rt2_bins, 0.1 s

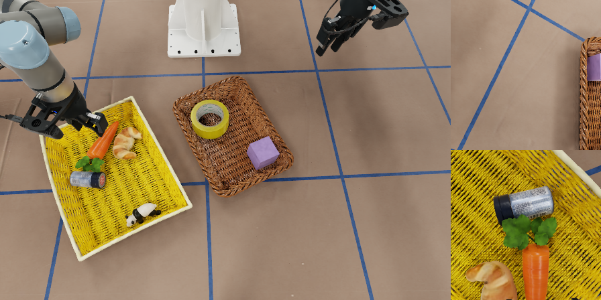R 469 -315 114, 0 1 -100, -36 -93 0, 62. L 335 322 238, 10 -21 -97, 42 -87 24, 56. Camera 872 2 803, -42 5 -90, 7 100 3

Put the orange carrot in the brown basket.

0 131 127 127 128 128 128 91 128 128 128 128 128 128 94
